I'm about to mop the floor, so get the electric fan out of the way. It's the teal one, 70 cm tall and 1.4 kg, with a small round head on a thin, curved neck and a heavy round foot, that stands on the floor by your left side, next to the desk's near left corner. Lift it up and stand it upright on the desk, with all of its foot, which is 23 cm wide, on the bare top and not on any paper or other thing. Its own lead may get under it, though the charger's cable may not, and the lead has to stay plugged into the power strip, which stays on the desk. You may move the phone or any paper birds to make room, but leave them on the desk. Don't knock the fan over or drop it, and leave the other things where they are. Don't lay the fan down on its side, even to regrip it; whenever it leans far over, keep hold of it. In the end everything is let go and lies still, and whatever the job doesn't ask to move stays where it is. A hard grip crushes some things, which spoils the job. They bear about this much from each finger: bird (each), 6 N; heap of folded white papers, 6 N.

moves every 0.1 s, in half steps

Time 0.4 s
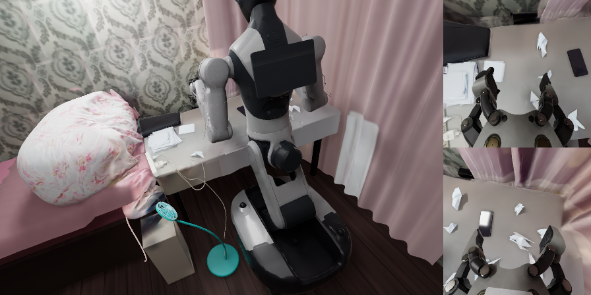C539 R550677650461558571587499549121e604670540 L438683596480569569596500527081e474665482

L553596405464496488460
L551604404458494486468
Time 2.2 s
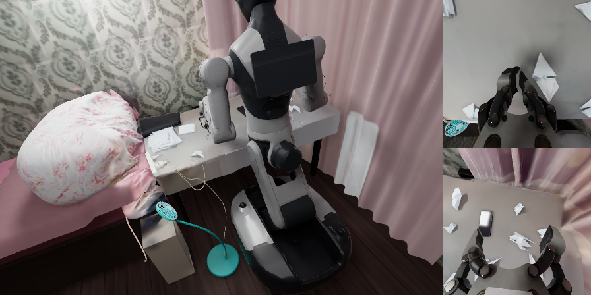C539 R550677650461558571587499549121e604670540 L450730571491597524594500535000e478665480

L501514498
L503514499
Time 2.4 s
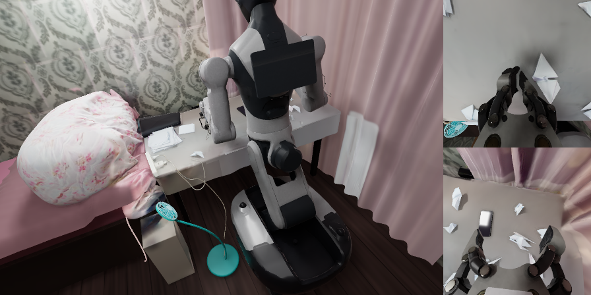C539 R550677650461558571587499549121e604670540 L450731571491597524594500535000e478665480

L503514499
L503512499
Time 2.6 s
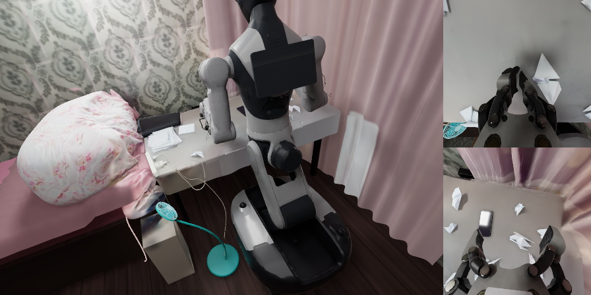C539 R550677650461558571587499549121e604670540 L450732571491597524594500535000e478665480

L502512501
L502514501
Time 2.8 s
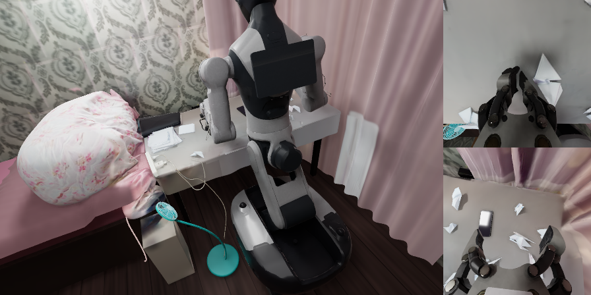C539 R550677650461558571587499549121e604670540 L450734571491597524594500535000e478665480

L500514500e491500496
L506506500e493500497
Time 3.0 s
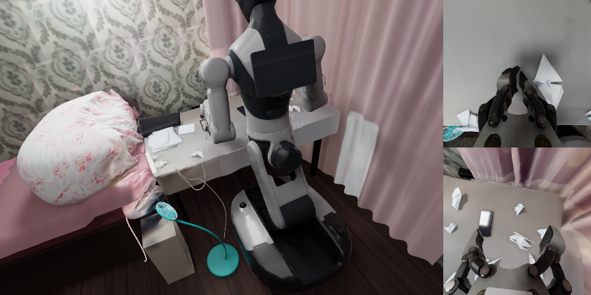C539 R550677650461558571587499549121e604670540 L451735571491597524594500535000e477665480

L509498504
L513496505
